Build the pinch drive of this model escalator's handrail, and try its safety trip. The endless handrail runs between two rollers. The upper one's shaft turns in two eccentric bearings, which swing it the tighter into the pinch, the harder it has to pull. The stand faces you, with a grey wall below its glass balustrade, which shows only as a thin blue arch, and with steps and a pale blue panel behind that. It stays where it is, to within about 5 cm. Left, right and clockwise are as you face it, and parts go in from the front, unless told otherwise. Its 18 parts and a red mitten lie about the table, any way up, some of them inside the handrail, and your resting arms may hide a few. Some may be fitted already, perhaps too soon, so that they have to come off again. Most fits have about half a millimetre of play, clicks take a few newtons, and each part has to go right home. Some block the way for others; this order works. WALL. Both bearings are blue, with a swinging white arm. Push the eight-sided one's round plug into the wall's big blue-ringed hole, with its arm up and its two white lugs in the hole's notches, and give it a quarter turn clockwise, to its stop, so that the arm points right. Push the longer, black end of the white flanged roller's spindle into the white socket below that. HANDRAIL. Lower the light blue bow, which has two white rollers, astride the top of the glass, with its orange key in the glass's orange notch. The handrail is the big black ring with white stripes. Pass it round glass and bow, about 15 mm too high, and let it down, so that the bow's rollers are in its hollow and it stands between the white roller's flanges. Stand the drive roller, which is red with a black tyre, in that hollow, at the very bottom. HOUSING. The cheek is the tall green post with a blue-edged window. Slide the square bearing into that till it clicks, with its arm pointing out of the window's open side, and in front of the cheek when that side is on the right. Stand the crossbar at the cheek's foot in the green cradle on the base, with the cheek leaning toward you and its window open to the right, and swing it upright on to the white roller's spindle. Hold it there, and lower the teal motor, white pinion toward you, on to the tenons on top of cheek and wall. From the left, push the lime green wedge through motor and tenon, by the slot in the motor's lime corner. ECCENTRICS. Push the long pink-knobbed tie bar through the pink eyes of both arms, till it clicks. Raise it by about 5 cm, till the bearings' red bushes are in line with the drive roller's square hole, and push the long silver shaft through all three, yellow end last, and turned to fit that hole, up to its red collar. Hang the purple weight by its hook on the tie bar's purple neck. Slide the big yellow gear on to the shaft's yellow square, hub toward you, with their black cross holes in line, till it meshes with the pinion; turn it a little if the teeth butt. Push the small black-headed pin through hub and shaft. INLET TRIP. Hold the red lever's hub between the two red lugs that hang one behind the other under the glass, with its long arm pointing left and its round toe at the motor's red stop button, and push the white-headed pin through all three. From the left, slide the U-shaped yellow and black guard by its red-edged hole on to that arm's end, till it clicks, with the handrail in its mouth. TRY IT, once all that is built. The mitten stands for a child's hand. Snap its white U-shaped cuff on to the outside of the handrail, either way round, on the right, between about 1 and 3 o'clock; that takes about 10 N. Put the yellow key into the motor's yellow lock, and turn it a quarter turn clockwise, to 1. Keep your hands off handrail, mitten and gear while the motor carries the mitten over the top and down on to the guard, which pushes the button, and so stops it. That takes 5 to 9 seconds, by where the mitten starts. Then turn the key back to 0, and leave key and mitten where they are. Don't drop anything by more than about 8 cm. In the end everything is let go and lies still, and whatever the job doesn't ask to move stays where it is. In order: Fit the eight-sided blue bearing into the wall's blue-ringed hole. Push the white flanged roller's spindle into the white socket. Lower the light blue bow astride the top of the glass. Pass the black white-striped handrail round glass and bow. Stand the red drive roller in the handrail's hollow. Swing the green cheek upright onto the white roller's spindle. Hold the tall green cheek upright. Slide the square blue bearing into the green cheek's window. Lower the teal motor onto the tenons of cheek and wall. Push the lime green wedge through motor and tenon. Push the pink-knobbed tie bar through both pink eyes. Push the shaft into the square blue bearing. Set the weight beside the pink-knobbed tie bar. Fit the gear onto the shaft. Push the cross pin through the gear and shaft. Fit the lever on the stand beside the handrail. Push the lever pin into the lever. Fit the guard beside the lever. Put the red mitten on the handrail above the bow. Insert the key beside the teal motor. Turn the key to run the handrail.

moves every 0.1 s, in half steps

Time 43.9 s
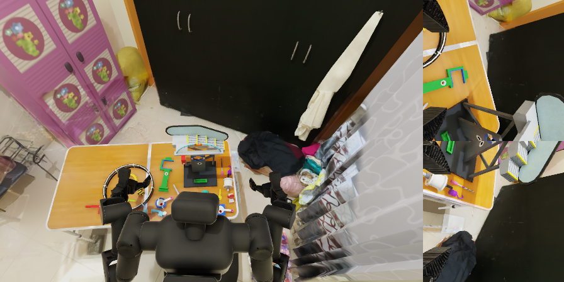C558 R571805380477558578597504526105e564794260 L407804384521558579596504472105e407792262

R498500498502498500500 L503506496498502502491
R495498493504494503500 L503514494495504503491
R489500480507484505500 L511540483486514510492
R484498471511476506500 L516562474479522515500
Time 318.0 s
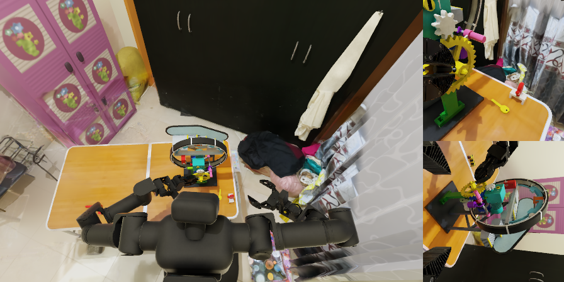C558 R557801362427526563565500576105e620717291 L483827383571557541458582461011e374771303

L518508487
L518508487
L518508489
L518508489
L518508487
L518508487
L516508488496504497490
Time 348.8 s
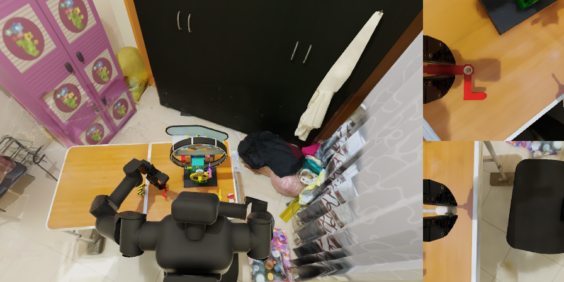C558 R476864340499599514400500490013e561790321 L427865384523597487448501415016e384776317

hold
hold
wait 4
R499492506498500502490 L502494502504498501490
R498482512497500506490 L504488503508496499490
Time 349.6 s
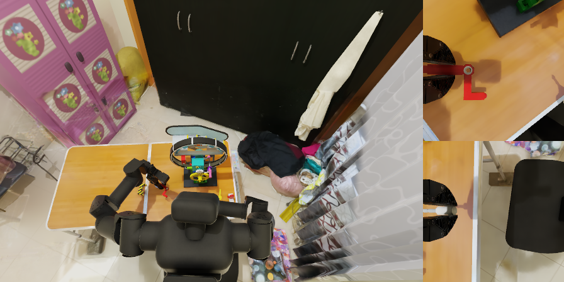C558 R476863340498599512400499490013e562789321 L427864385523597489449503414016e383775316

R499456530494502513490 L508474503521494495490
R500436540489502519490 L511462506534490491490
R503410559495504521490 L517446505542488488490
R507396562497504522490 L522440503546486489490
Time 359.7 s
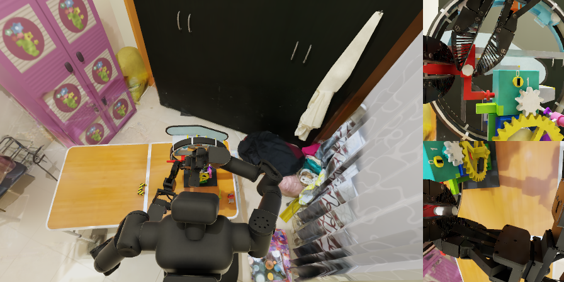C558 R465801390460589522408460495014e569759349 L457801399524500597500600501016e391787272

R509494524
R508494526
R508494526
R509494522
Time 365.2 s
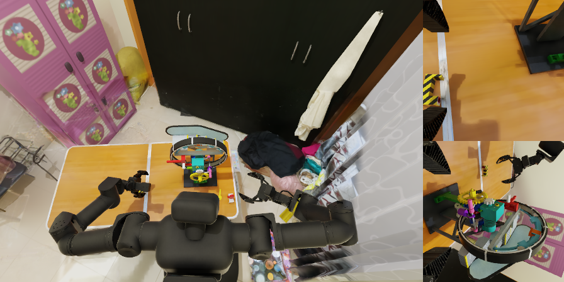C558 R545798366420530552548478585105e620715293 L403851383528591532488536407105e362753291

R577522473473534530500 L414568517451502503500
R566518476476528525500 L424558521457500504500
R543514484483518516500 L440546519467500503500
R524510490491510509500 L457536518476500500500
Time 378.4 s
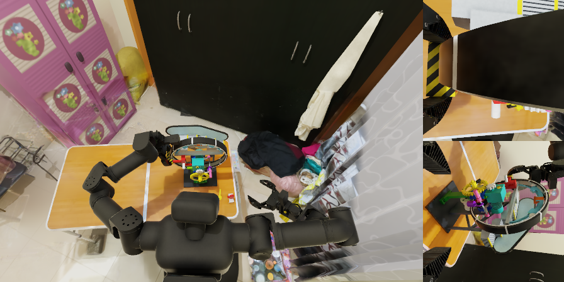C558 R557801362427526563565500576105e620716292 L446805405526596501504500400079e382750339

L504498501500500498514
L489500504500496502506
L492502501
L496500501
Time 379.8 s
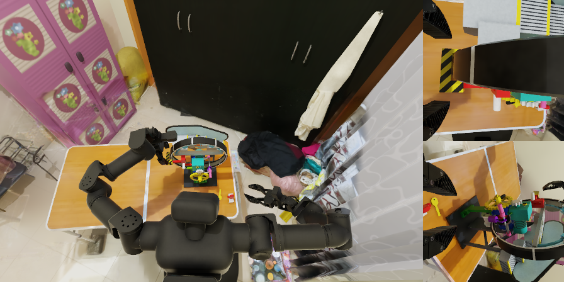C558 R553820362419542541544498590046e620729290 L442796404527596502506500400096e379746337

R484604536496458473494 L481474477509492483513e455492451
R484610540494458471500 L480498460510484473506e439510420
R483602546496460473500 L474512447511480469500
R481596544498462475500 L476514444511480467500
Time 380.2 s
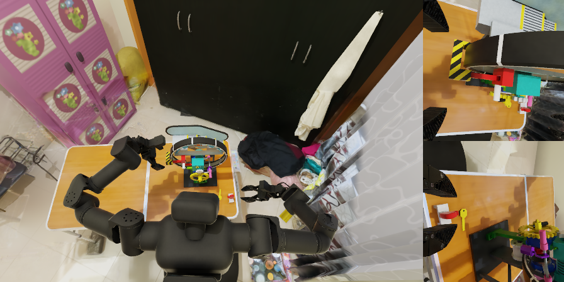C558 R550845366422561510510498599043e614755292 L439794397545588514519506402106e368745321

R484584540497468479500 L474514445511482469500
R483574532497472481500e439582555 L473514449510482471500
R490548525498482488500e456552538 L474514456508484477500
R493522519499494496500 L480520458502490484500
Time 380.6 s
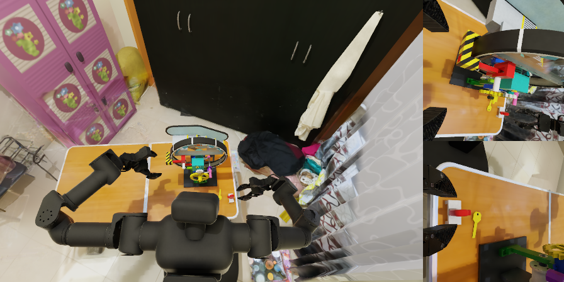C558 R547858370429570494492500600043e604770301 L435794389560575528532510406106e358729299

R503508509 L484518473499494492500
L477522466500490488500e510406485
L480516460508486477500e510426473
L465522448509480471500
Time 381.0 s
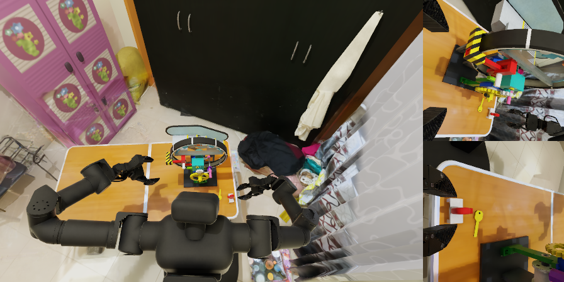C558 R547859371429570494492500600043e603771302 L432796383568564537540510409106e359708296

L467522440509476465500
L463524436509476465500
L466524434510476463500
L467524440509478465500
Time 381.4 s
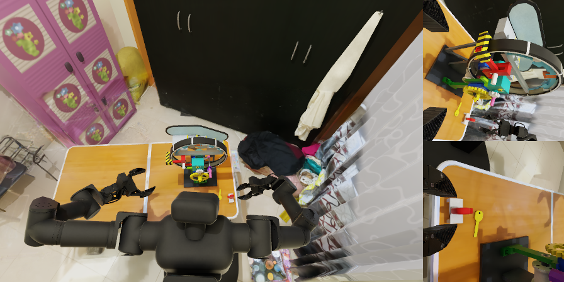C558 R547859371429570494492500600043e603771302 L426798372574539554557506418106e358709291

L472524443507480469500
L481518463503486480500
L490516476500494490500
L495506493
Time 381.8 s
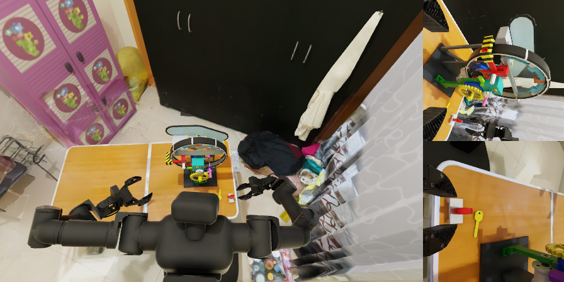C558 R547859371429570494492500600043e603771302 L422801365574528561564500423106e357716291

L499504496
hold
hold
R488512500
R476524498
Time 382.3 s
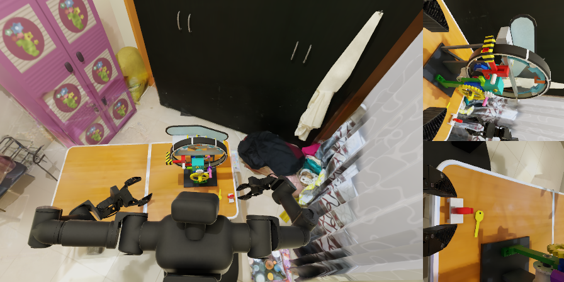C558 R547859371430571494492500600043e602771302 L422801365574528561564500423106e357717291

R458540496
R450548496
R464530497
R474520498
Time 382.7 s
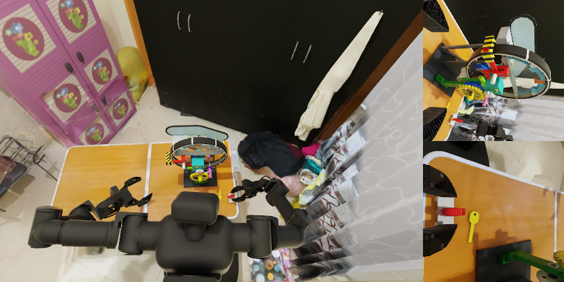C558 R539867370429571494491500600043e597777304 L422801365574528561564500423106e357717291

R475526502
R474522498
R484512500
R494506501
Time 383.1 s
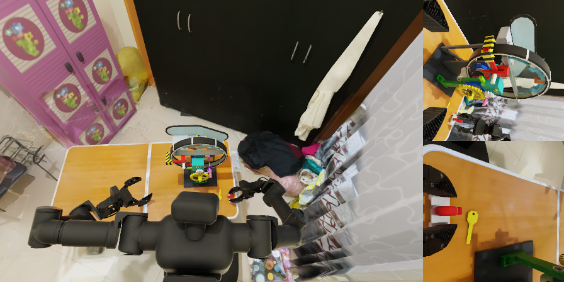C558 R535871370430571494492500600043e595779304 L422801365574528561564500423106e357717291

R496502499
R498500500500500500460
R498500502500500500460
R498500500500500500469
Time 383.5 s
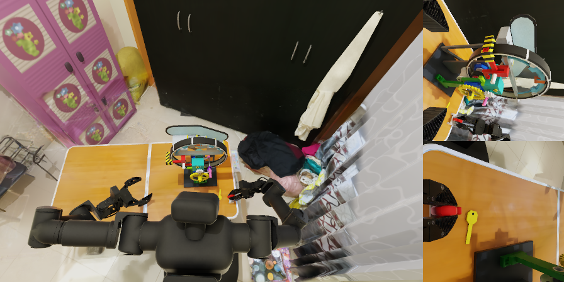C558 R535871370430571494492500600014e595779305 L422801365574528561564500423106e357717291

R498500500500500500487
R498500500500500500487
R500502500500500500487
R500492500
R502482500
R518456503
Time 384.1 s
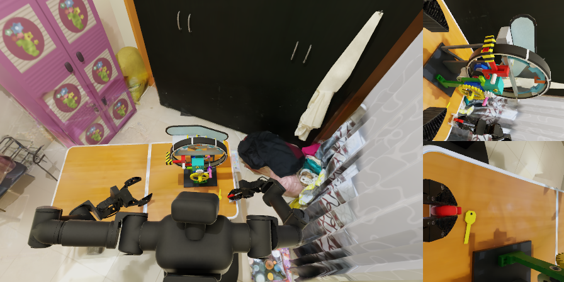C558 R535868369430571493491501600014e596777304 L422801365574528561564500423106e357717291

R532436503
R532440505
R524454504
R512476500
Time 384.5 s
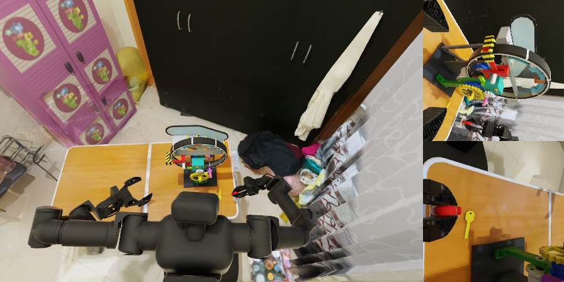C558 R540858370430571494491500600014e602772301 L422801365574528561564500423106e357717291

R506492501
hold
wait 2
R506492503500500502490
R511484506
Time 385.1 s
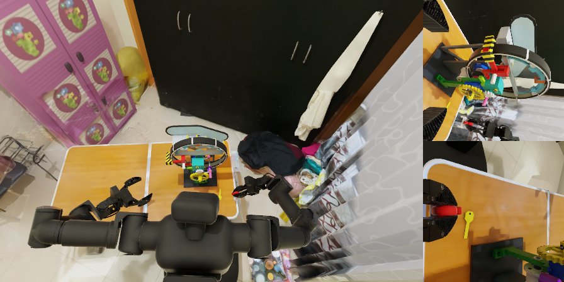C558 R541857370429570493491501600014e603771301 L422801365574528561564500423106e357717291

R526458518501502508490
R536434528500502514490
R547414540500502516490
R546400543499502518490
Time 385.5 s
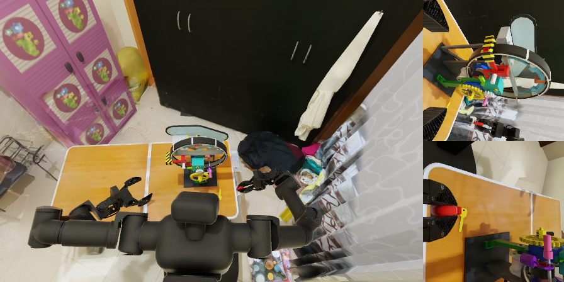C558 R548842374421561492491502600014e605768303 L422801365574528561564500423106e357717291

R543386551499502520490
R536380554499502520490
R524374556501502522490
R514372555498502524490
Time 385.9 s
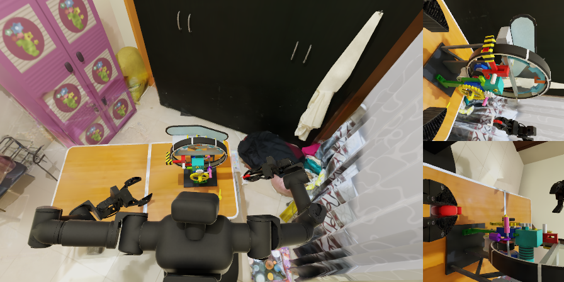C558 R553817384412547491491503600014e606764308 L422801365574528561564500423106e357717291

R497372556498502524490
R485372556500502524490
R472372552501502522490
R462374551499502522490
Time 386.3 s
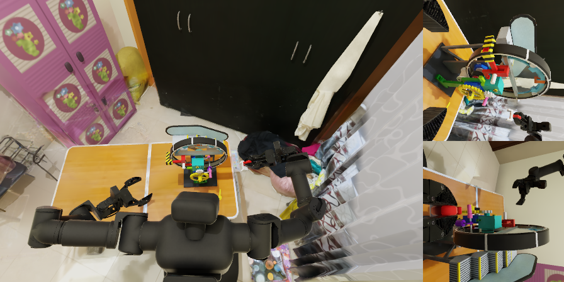C558 R550791394405531492493504600014e605761315 L422801365574528561564500423106e357717291

R450376547498500524490
R442378546501500522490
R436386545501500520490
R433390540501498520490
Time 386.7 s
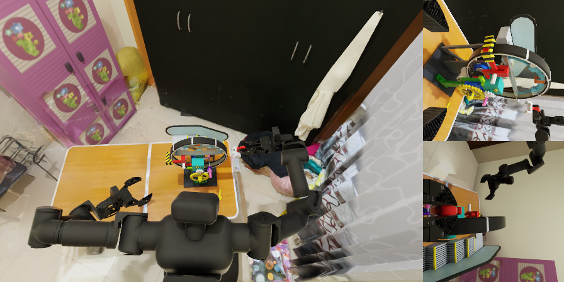C558 R538768403402515492493505600014e601759322 L422801365574528561564500423106e357717291

R436406535499498518490
R439416531500500516490
R446446522500500510490
R453472513501500506490
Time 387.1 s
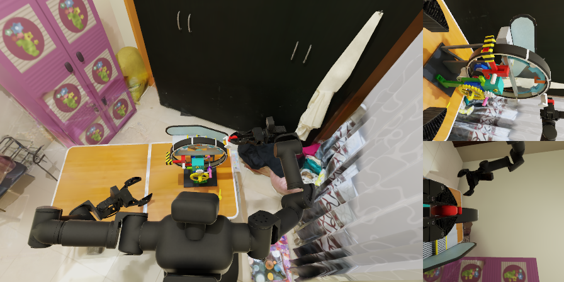C558 R526754409400506492492505600014e597759329 L422801365574528561564500423106e357717291

R467498505
R476512498
R486512498
R492508499
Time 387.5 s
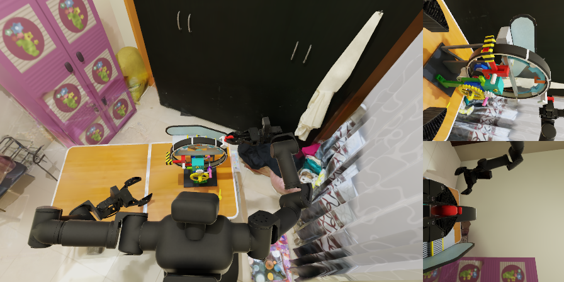C558 R522755409400505492492505600014e596760329 L422801365574528561564500423106e357717291

R496504501
hold
hold
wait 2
R498502502502500500490
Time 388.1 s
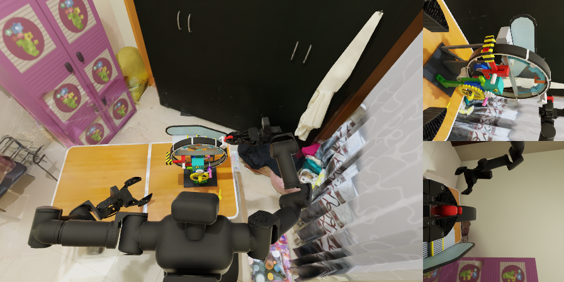C558 R522756409400505492492505600014e595761329 L422801365574528561564500423106e357717291

R496504501504502503490
R494506501
R492506501504502503490
R492504501506504501490
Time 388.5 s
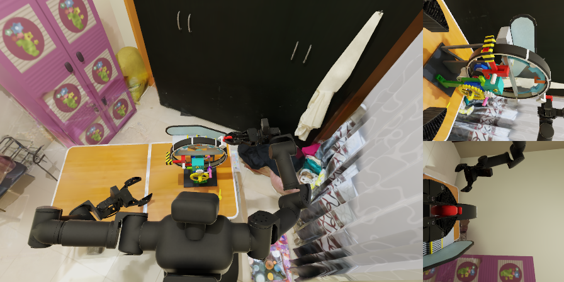C558 R521757410400504494494502600014e595762329 L422801365574528561564500423106e357717291

R494504499506502501490
R496504499
hold
hold
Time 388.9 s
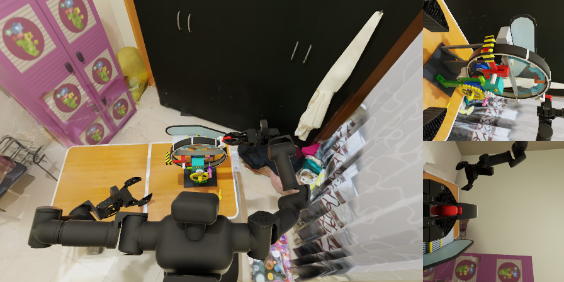C558 R520758410400503494494500600014e594763328 L422801365574528561564500423106e357717291

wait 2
R498502500500502500490
R496504499
R494506499
R494506501
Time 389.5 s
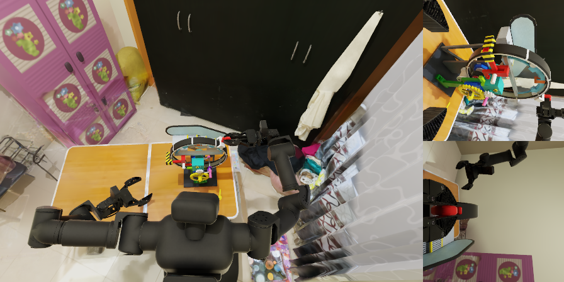C558 R519759410400503495495500600014e594763328 L422801365574528561564500423106e357717291

R494504499
R496504499
R498502500
hold
R496506499
R492510499
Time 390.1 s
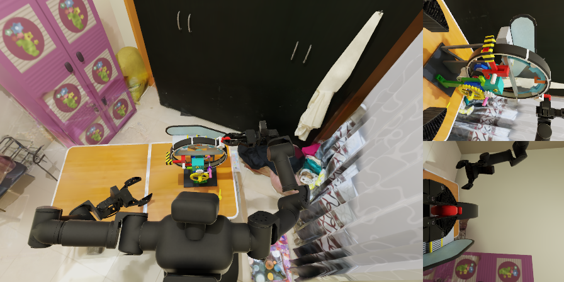C558 R519759410400503495495500600014e594764328 L422801365574528561564500423106e357717291

R488512500
R488514498
R486518498
R490516498
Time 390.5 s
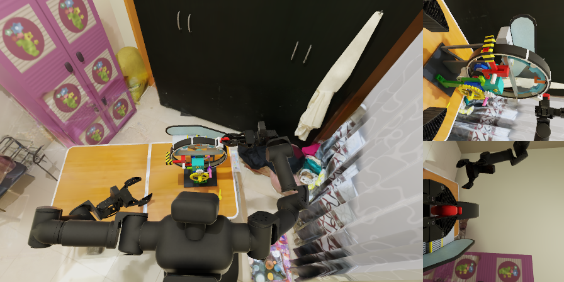C558 R517761410400503495495500600014e594765328 L422801365574528561564500423106e357717291

R490514498
R492508501
R492508501
R496510501
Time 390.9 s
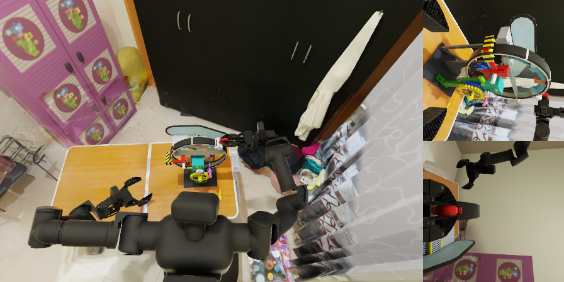C558 R516761410400503495495500600014e593765328 L422801365574528561564500423106e357717291

R496510499
R496510499
R496510501
R496510501
R496510499
R496510499
R496510501
R496510501
R496510499
R496510499
R496510501
R496510501
R498504500500500500524
R500500500500500500524
R500498500500500500520
R500498500500500500508
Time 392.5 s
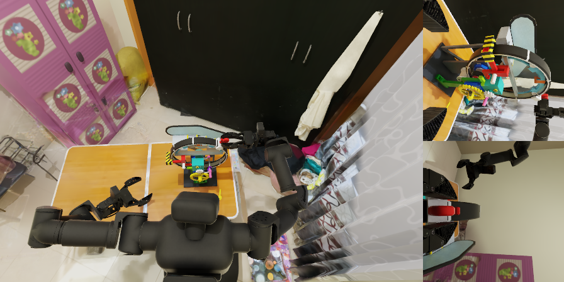C558 R516762410400503495495500600036e593765328 L422801365574528561564500423106e357717291

hold
hold
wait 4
R508500501
R516500502
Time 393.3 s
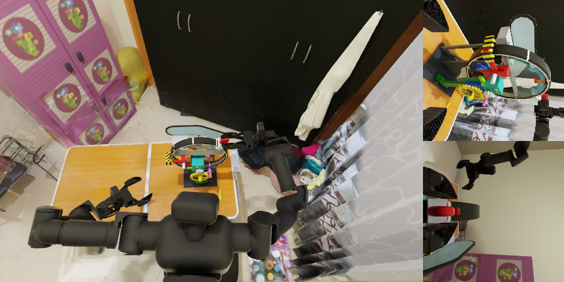C558 R516761410400503495495500600037e593765328 L422801365574528561564500423106e357717291

R538498504
R554498504
R559506499502500498517
R556514492505498495517
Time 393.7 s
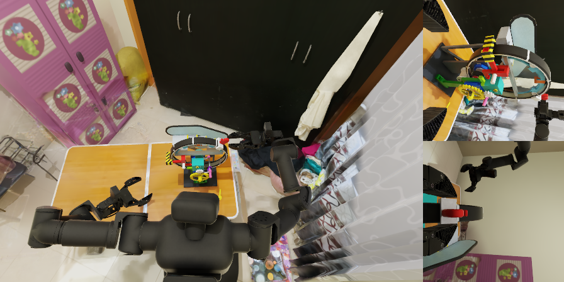C558 R526762409400504493493498600046e595764327 L422801365574528561564500423106e357717291

R551540471512490486512
R548562453519482481500
R544586440524476475500
R545600434527474470500
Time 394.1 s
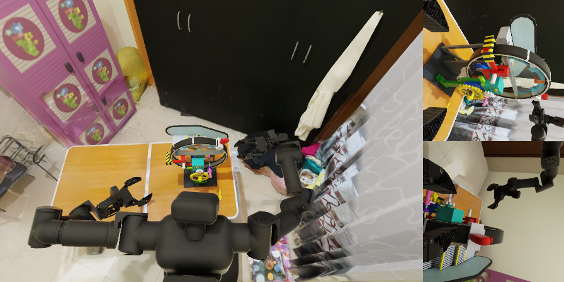C558 R536775398404522481477484596053e597763325 L422801365574528561564500423106e357717291

R541612429529470466500
R538618427534466463500e514494486
R525622431534466461500e514492488
R520626436535464459500
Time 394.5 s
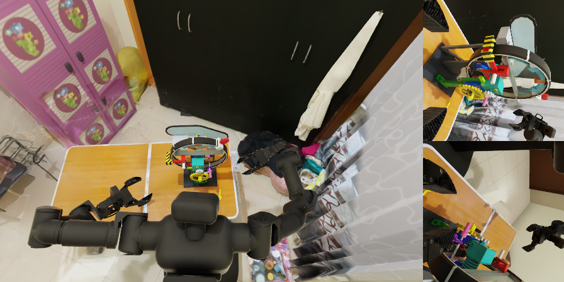C558 R543800384422554469448471581053e599763322 L422801365574528561564500423106e357717291

R501622441534462463500
R492622448534462463500
R476620456536462463500e503498496
R468618461536462463500e503500496
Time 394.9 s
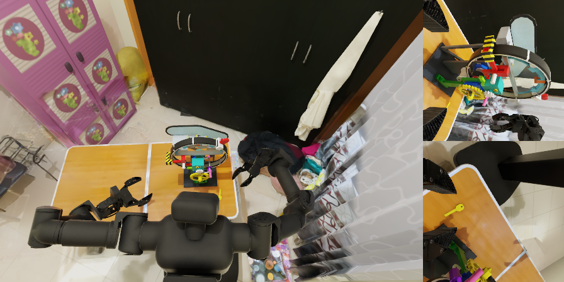C558 R541826375450582471421471555053e598765321 L422801365574528561564500423106e357717291

R461616466534460461500
R443614475534460463500
R428608483533462467500
R423602486531464468500
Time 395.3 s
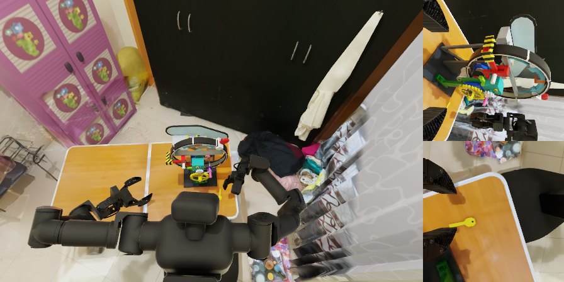C558 R532850373484598487404487525053e592772321 L422801365574528561564500423106e357717291

R427588491526470474500
R428576493521474479500
R452550497512484486500
R469528493505492493500
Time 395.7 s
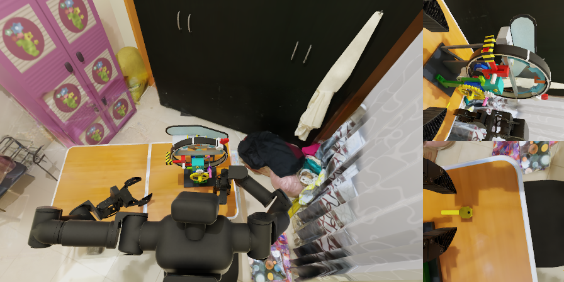C558 R520863373499600499400499509053e582779323 L422801365574528561564500423106e357717291

R492512499503496496500
R496506497
R500504498
hold
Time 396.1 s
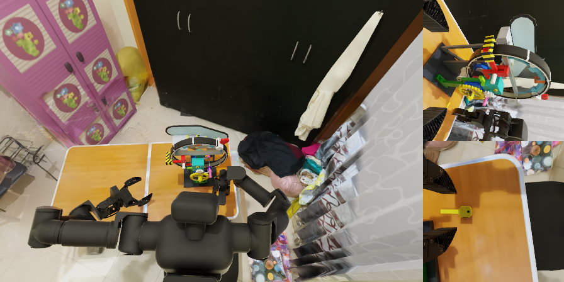C558 R520864373499600499400500508053e581780324 L422801365574528561564500423106e357717291

hold
R498518500
R496534499500502500500
R499554496
R499568496
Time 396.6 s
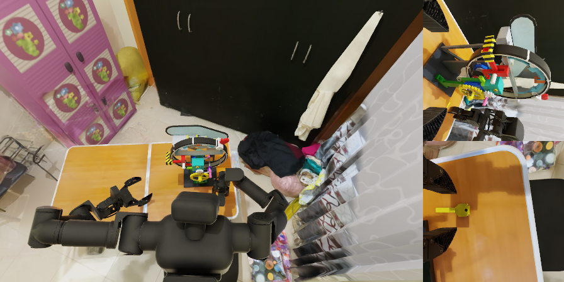C558 R519870373499600500400499508053e579781324 L422801365574528561564500423106e357717291

R501546494
R503532494
R500536498
R501532496
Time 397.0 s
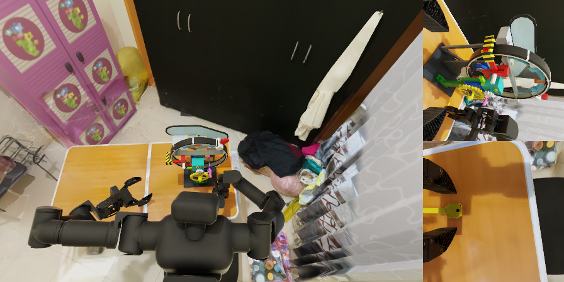C558 R519880373499600500400499508053e576782324 L422801365574528561564500423106e357717291

R501520496
R500508498
R500504500
R500502500500502500460
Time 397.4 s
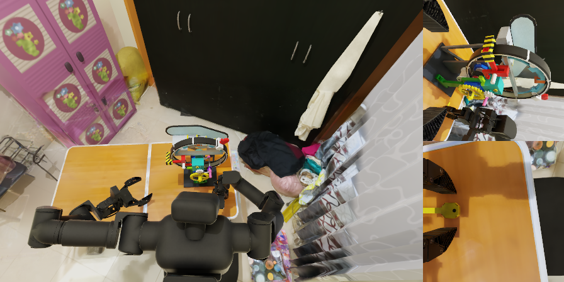C558 R519881373499600500400499509049e575783324 L422801365574528561564500423106e357717291

R500500500500502500460
R500500500500500500460
R500500500500500500475
R502500500500500500476
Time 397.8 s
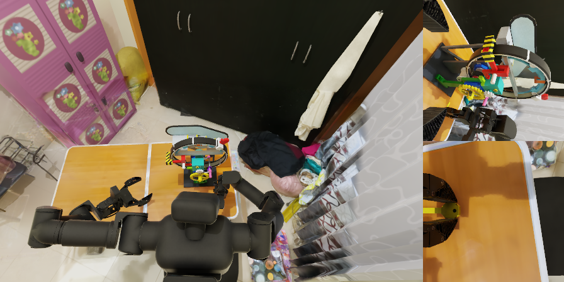C558 R519881372499600500400499509025e575783324 L422801365574528561564500423106e357717291

R502500500500500500476
hold
R500490500
R500478500
R500450500
R500428500
